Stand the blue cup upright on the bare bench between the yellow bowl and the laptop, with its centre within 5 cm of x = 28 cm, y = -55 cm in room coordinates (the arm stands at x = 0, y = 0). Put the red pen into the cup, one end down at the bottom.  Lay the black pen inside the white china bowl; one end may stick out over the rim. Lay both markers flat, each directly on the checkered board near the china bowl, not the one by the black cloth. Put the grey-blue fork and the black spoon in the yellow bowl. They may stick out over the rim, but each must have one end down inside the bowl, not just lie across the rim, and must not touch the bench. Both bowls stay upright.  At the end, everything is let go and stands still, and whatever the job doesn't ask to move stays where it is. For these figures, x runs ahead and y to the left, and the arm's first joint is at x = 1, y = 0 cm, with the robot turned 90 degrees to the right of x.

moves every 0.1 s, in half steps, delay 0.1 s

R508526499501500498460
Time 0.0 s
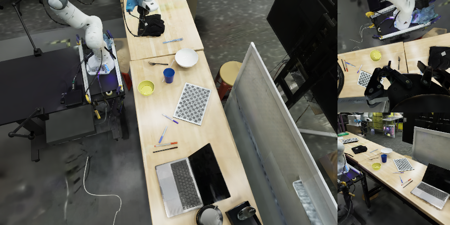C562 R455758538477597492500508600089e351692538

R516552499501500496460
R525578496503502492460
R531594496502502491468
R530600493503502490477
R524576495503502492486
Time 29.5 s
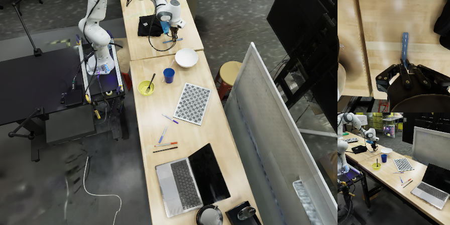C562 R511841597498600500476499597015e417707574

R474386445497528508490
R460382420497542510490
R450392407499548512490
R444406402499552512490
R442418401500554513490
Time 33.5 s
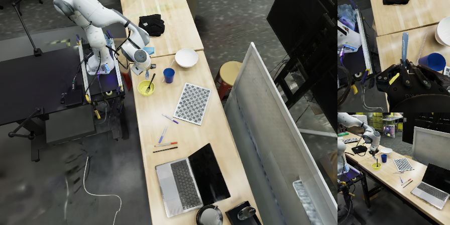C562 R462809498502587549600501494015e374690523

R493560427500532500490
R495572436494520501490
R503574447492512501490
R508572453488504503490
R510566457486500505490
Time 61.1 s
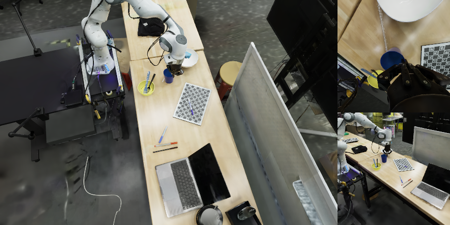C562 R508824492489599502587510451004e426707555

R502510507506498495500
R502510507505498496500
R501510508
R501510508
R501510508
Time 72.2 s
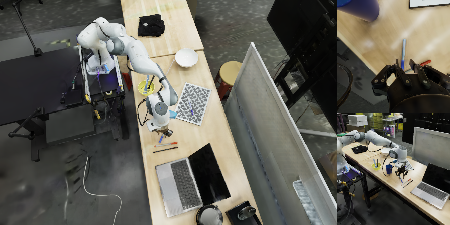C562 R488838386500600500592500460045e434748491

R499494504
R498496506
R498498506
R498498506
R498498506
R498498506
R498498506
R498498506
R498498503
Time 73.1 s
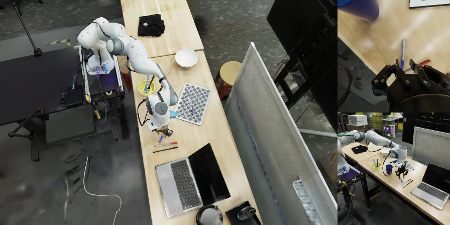C562 R488838386500600500592500461045e434748491

R498496503
R498496503
R498496503
hold
hold
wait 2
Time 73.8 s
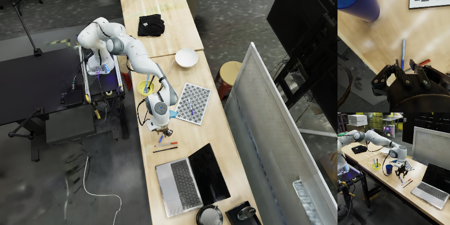C562 R488837386500600501592500460045e434747491

hold
hold
hold
hold
hold
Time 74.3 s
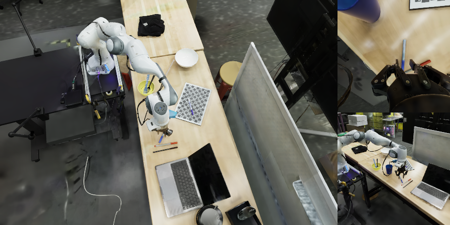C562 R488838387500600501592501460045e434747491

R504504501498500499488
R508508503498500499488
R512510504498500499490
R516512505
R513510500
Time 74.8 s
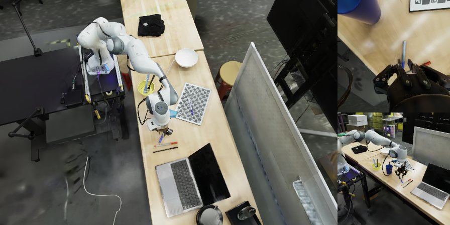C562 R489838388500600502592501461032e434747492

R510514497
R506518492
R504524491
R504526488
R505524486
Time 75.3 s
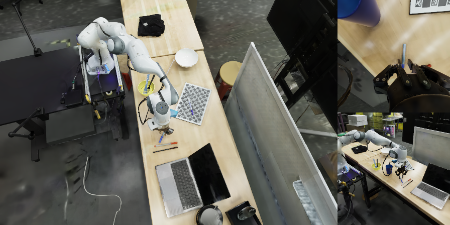C562 R490840390500600503592501461032e434747492

R506522485
R505522484
R506522482
R506524482494502501500
R506524482494500501500
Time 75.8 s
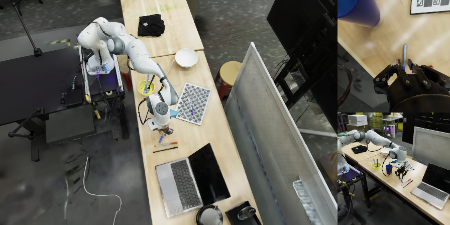C562 R490842390500600503592501461032e435747492

R507526480493502500500
R507524480493502500500
R506524479493502500500
R506524482
R506524482
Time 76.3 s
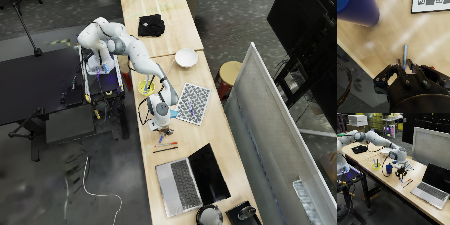C562 R490843390499600503592502461032e435748492

R506526482
R506528482
R506530482
R500500500500500500500
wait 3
R500500500500500500467
R500500500500500500467
R498500499500500500469
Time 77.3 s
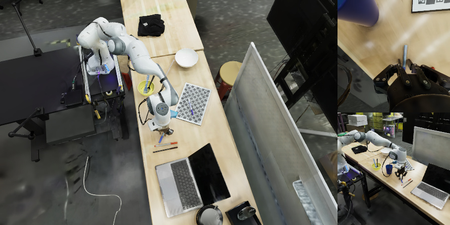C562 R490844390500600503592501461026e435748492

R498502499500500500479
R498502499500500500489
R498502499500500500491
R498502499500500500491
R498502499500500500491
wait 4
R502474501
R502448504
R518436526500490500491
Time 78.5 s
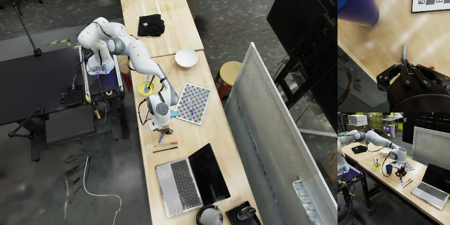C562 R490843390500600503592501461009e435747493

R534432548499482502491
R544438568499474502491
R533456560499480504491
R532472564499478504491
R532482564499476504491
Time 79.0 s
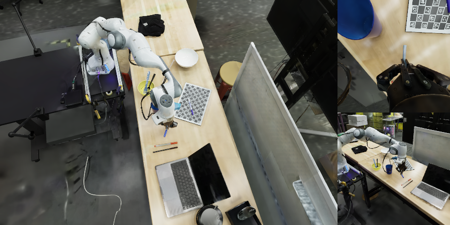C562 R497834398501600503596500472009e436741498

R538488569498472503491
R533488553496476502491
R539488555494476501491
R545486557494474501491
R550486563493470500491
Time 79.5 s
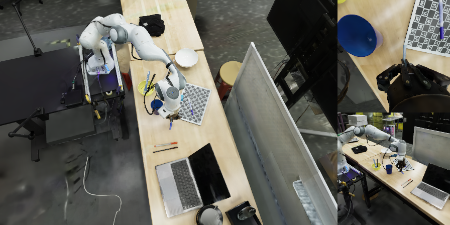C562 R504833411499600504599502487009e439736505

R543486550493476500491
R544488551494476498491
R545490554494474498491
R551490559494472498491
R542488544494478498491
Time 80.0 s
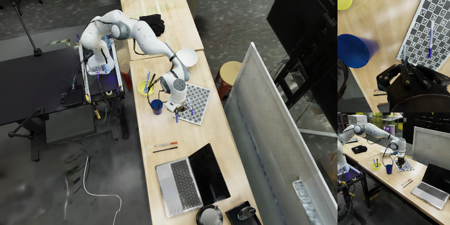C562 R513833423499600504600501504009e441733511

R545490549493476500491
R547490551492474497491
R554492558492470497491
R543492545494476498491
R545492547494476498491
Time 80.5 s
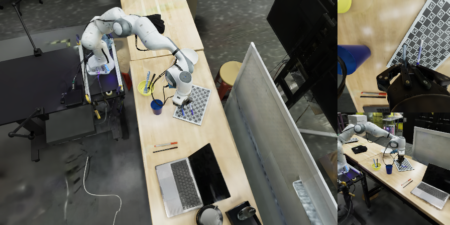C562 R522833436499600504598501521009e442732516

R549492547492474497491
R555494554492472497491
R546494542492478497491
R548494546491476498491
R549494547492474497491
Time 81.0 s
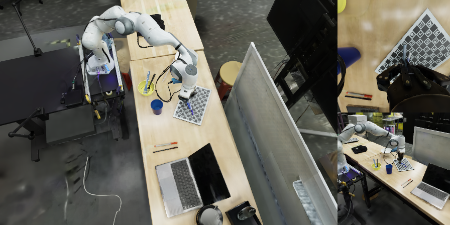C562 R531834448499600504593500536009e444731521

R556496555492472497491
R548494539492478497491
R548498536492478497491
R547500531492480497491
R548502526492480497491
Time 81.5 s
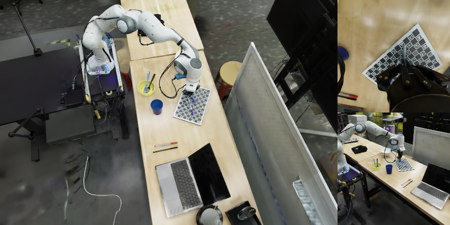C562 R538835460498600503586500550009e445732525

R547504521492482497491
R541502509492486497491
R534510495492492497491
R529518485491494498491
R527522480491496498491
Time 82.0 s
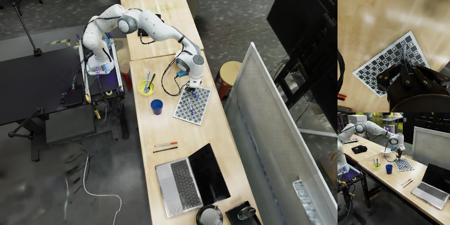C562 R542836468499600504581499558009e446732527

R527524480490496497491
R529524482490498497491
R529522482491498496491
R528520483492498497491
R527514480492498497491
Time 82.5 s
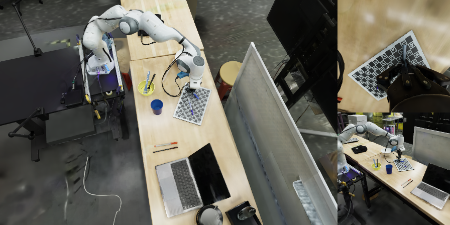C562 R542840468498600504580499559009e447734527

R526510479492498497491
R525504476492498497491
R525502476492500497491
R524502478492500497491
R522502477492500497491
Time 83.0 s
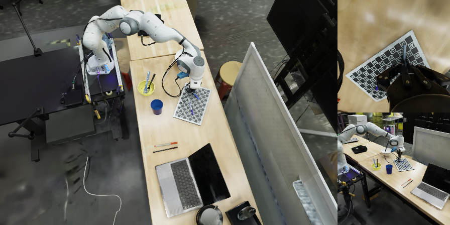C562 R543841469498600503580499560009e447735527

R518502479492500497491
R513502482
R507502490
R505500496
hold
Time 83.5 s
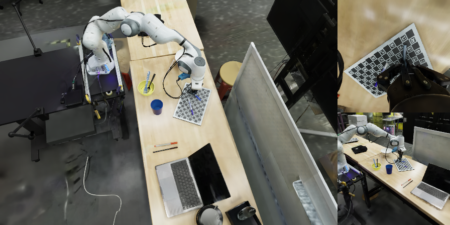C562 R546842466500600500579500561009e448737526

hold
R498500503
R498500503
R498500503
R498500503
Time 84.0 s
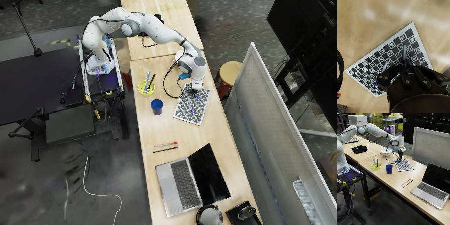C562 R546842466500600500580500560009e448738526

R498500503
R498500503
R498500503
R498500503
R498500503
R498500503
R496500502
R496500502
R496500502
R496500502
R496500502502500501515
R496500502502500501515
R496498502502500501515
R497496500500500500507
hold
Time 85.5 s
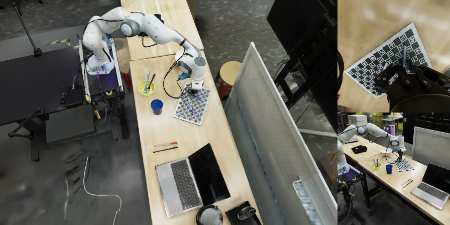C562 R546842466500600500580500560024e448738526

hold
hold
hold
hold
hold
hold
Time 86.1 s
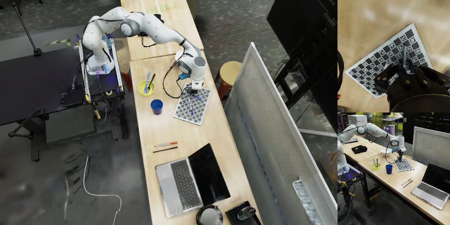C562 R546842466500600500580500560024e448737526

R500474500
R500448497
R481440476500492500521
R464440455500486503521
R445448436500480503519
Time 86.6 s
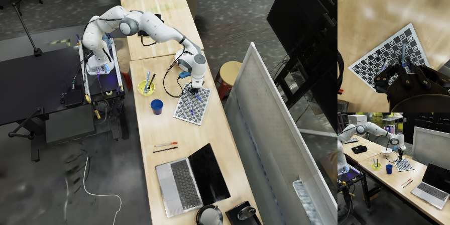C562 R546836464501600499579500561030e446734525

R435466423502474504509
R430482420501472506500
R432492421499470504500
R451498445500476503500
R455500446500476503500
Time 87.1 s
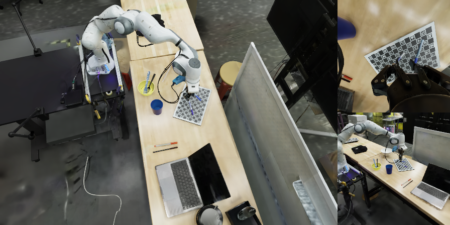C562 R535830450500600498570501571044e442729521

R455500441500474500500
R450500430500472500500
R462498441498478499500
R461498435498476499500
R461498435497474498500
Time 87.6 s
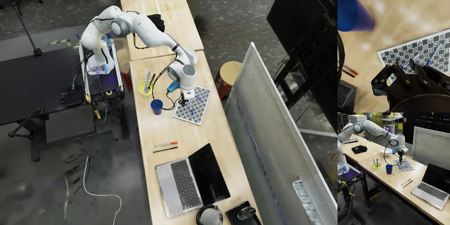C562 R526830439499600498560502580044e440728516

R455498426498472496500
R466500442498478496500
R463500437500476497500
R462498434498474496500
R457498425497472498500
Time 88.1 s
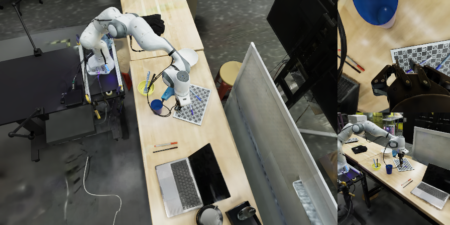C562 R518830427500600497549503587044e437727511

R467498437497478498500
R467500435498476496500
R465500431498474496500
R460498420498472496500
R471498433497478498500
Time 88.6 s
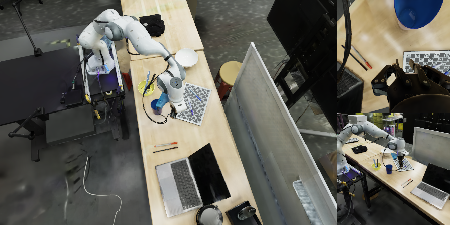C562 R509830416501600496536503593044e434727506

R470498427497478498500
R469500424497474498500
R464502415497470498500
R473506427497476498500
R471510423497478498500
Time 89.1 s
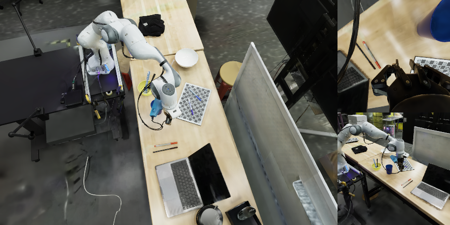C562 R500829405502600496524504597044e430728500

R470516417497476498500
R466518409497472498500
R475518424498476499500
R472520421498476499500
R469522419500474500500
